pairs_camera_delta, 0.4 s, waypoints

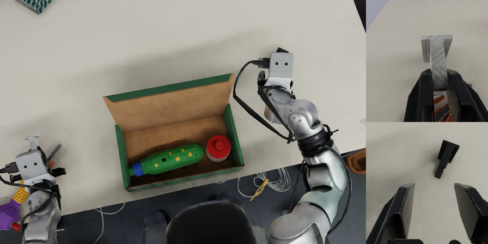R 220 -118 900, 13 -54 84, 99 9 -9, 41. L -347 68 860, -35 -69 63, 94 -26 23, 12. Camera 933, 0 -27 -96

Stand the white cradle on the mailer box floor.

R: position x=+13 y=-11 z=+24 rotation rx=+4.5 ry=+3.9 rz=+18.6 grip=-1 | L: position x=+100 y=-3 z=-46 rotation rx=+13.6 ry=-6.6 rz=+33.4 grip=-12
